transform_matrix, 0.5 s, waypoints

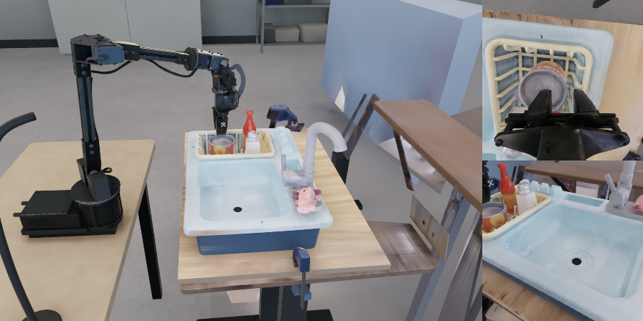R 267 166 119, -1 1 -100, -12 99 1, 25. Camera 256 -690 530, 6 86 -51, 100 -7 0
matrix: -0.993 -0.117 -0.014 0.267 -0.117 0.993 0.006 0.166 0.013 0.008 -1.000 0.119; gripper: 0.025

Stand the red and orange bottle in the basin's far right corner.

matrix: -0.999 -0.046 0.013 0.324 -0.045 0.999 0.026 0.162 -0.014 0.026 -1.000 0.202; gripper: 0.038
